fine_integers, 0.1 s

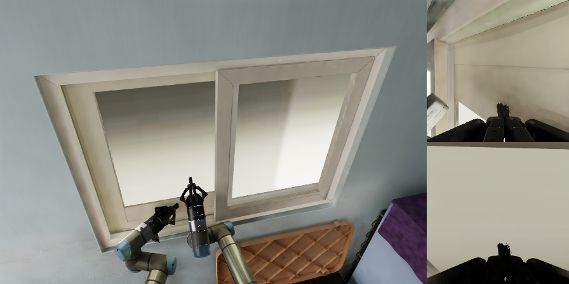R 786 -100 884, 74 0 67, 0 100 0, 1. L 788 -23 733, 62 -79 0, 79 62 -1, 0. Camera -128 26 1750, 79 -20 -58, -24 -97 0
78590,-9995,88389,-31,8337,-1,60,78800,-2289,73265,7035,14599,-7082,0

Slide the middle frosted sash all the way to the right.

78590,-9994,88389,-14,8343,-5,0,78859,-2697,73661,7040,14538,-7078,0
